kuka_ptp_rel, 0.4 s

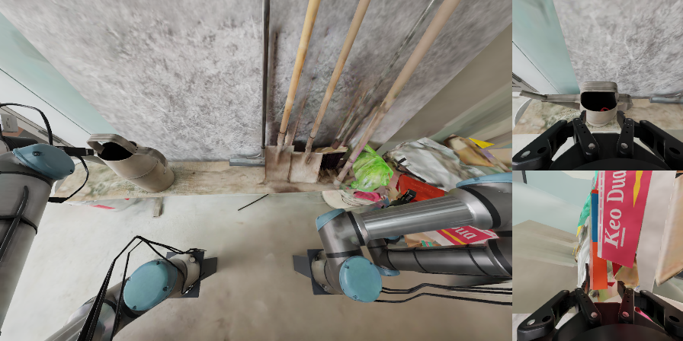R joints 7 -30 139 -269 -63 -114, 316 -772 122, 56 -77 -30, -37 9 -93, 66. L joints 120 -107 118 -132 -107 206, 384 600 425, 57 0 -82, 0 -100 0, 67. Camera 77 5 851, 48 -1 -88, -2 -100 1

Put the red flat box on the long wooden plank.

R: PTP_REL {A1 1.21, A2 0.17, A3 -3.45, A4 2.89, A5 -0.38, A6 0.64}
R: GRIP(65.8)
L: GRIP(66.2)
